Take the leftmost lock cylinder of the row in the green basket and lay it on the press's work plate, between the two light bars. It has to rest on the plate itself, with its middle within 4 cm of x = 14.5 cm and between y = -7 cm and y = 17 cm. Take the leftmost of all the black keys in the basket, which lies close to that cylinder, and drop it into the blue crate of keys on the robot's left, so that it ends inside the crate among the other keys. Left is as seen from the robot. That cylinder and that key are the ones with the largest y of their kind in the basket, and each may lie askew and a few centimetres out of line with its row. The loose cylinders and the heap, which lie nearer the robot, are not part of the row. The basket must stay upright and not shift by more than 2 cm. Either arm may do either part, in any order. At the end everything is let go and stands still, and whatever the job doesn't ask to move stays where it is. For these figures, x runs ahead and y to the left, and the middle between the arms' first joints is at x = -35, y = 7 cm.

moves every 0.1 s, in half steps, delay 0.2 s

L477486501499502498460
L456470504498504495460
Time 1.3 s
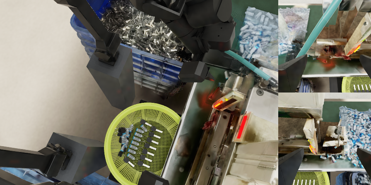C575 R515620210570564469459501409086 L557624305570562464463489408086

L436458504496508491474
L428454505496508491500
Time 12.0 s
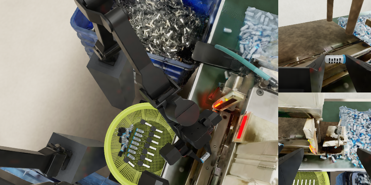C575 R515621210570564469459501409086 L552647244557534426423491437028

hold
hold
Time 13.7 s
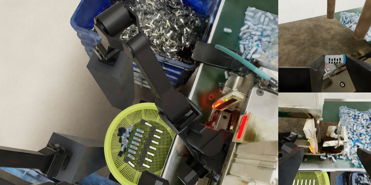C575 R515621210570564469459501409086 L563653231556541428424491436028

L500510500
L500510500
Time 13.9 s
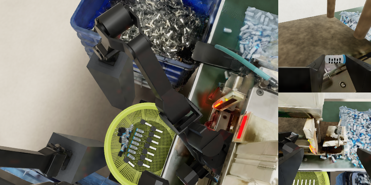C575 R515621210570564469459501409086 L563654231556541428424491436028

L500512500
L500514500
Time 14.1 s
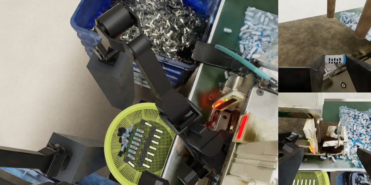C575 R515621210570564469459501409086 L563654231556540428424491436028

L500514500
L500500500500500500490
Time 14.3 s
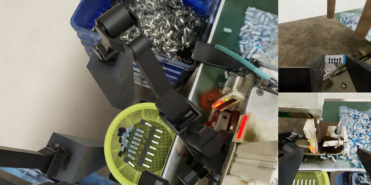C575 R515621210570564469459501409086 L563654230556539427424491436028

hold
hold
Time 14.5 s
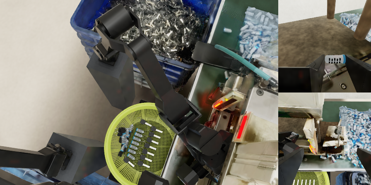C575 R515621210570564469459501409086 L563654230556539427424491436028

L500504500
L500504500
